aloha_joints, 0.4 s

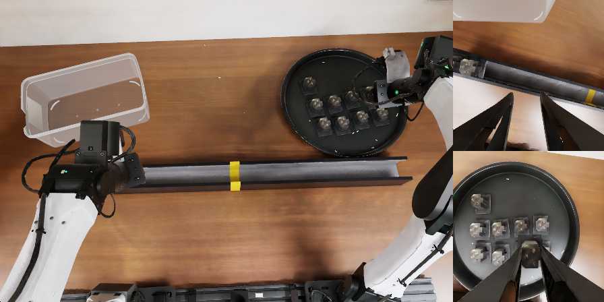R joints -20 119 93 -38 -11 -24, 480 -383 101, 47 5 -88, 12 -99 1, 29. L joints -5 73 53 -49 -5 -19, 280 245 134, 36 5 -93, 27 -96 5, 39. Camera 66 24 792, 36 -1 -93, -4 -100 -1
[-0.083, 1.276, 0.921, -0.854, -0.080, -0.327, 0.42, -0.342, 2.070, 1.620, -0.668, -0.200, -0.424, 0.31]

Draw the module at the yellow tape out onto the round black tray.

[0.450, 1.343, 0.921, -0.681, 0.207, 0.421, 0.42, -0.127, 2.370, 2.060, -0.750, -0.135, -0.257, 0.19]
